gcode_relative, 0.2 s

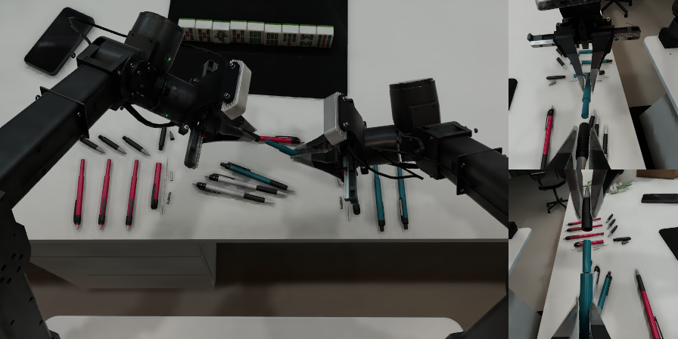R 317 -75 123, 2 94 -34, 99 -7 -14, 11. L 330 13 175, -14 -82 -56, -99 13 6, 10. Camera 0 1 850, 37 0 -93, 0 -100 0

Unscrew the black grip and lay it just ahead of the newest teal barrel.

T1 G91 G1 X-2.9 Y-17.9 Z-5.8 A-5.0 B3.1 C-5.5 S0.0
T2 G91 G1 X1.5 Y-13.6 Z-4.6 A0.1 B-0.4 C2.0 S0.0
